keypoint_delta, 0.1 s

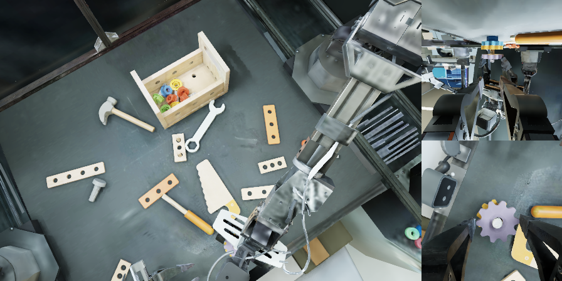R 52 655 -92, -21 91 -36, -85 0 52, 54. L -46 634 -144, 88 17 44, -45 0 90, 22. Camera 713, -1 97 23, 100 1 0

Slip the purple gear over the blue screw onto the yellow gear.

R500503498489500509515500493 L500500500498500504502500496
